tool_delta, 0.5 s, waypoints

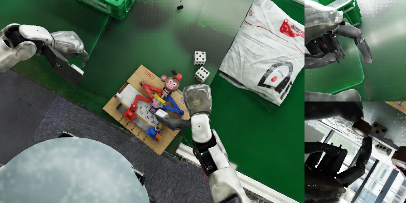R 126 1084 317, 17 89 42, -21 -38 90, 23, tips 91 100 104, 39 138 133, 15 103 70, -4 109 76, -20 104 68. L -250 991 398, 2 95 -30, -80 -17 -58, 38, tips 96 -103 97, 41 -149 134, 15 -102 70, -3 -112 70, -17 -107 70. Camera 1157, 0 96 27, 100 0 0

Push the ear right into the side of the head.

R503506500500500500477t500500500i500500500m500500500 L500500500500500500505t500500500i500500500m500500500
